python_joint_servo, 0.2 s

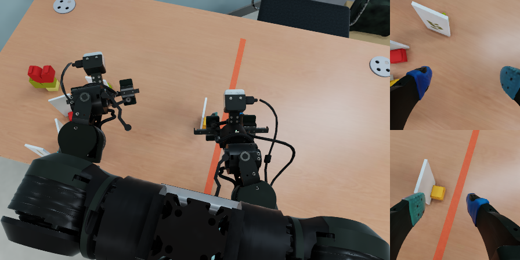R joints -5 -1 -29 107 -5 -12 -50, 300 -12 169, 73 22 -64, 27 -96 -2, 44. L joints 2 -22 -12 105 -17 19 70, 299 298 160, 53 24 -81, 41 -91 0, 73. Camera -9 -5 797, 38 9 -92, 23 -97 0
right.servo_j([-0.085, -0.014, -0.506, 1.868, -0.082, -0.216, -0.881])
right.gripper.move(0.044)
left.servo_j([0.037, -0.378, -0.210, 1.826, -0.298, 0.327, 1.223])
left.gripper.move(0.073)

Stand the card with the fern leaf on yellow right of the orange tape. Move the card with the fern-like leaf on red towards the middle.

right.servo_j([0.018, -0.134, -0.559, 1.700, -0.130, -0.294, -0.894])
right.gripper.move(0.034)
left.servo_j([0.042, -0.483, -0.393, 1.690, -0.421, 0.233, 1.199])
left.gripper.move(0.086)
